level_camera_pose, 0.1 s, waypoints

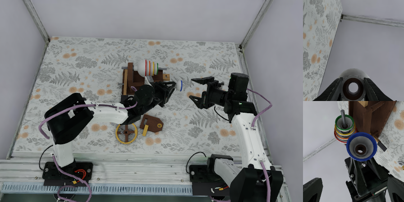R 190 726 472, -70 42 58, -1 80 -60, 70. L 114 769 513, 73 16 67, 4 -98 19, 23. Camera 956, 3 87 49, 100 -3 0
R547681368430542558499580440070 L529692378573516567504402519023

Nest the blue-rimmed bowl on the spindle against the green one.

R548682370430542558499581441071 L527690379572514568502402519010
